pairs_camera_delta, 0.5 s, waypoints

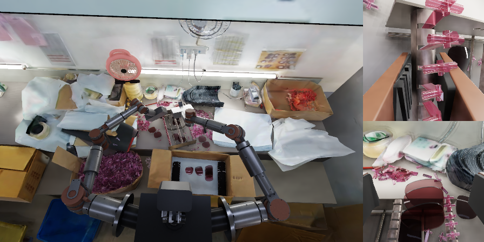R -18 -114 1386, -24 -46 86, 96 -22 15, 72. L -146 -36 1445, 35 12 93, 86 -44 -26, 17. Camera 1430, 2 -51 -86

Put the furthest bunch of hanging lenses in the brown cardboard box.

R: position x=-8 y=+16 z=+64 rotation rx=+0.1 ry=+0.0 rz=-0.1 | L: position x=+0 y=+0 z=+0 rotation rx=+0.0 ry=+0.0 rz=+0.1 grip=-3
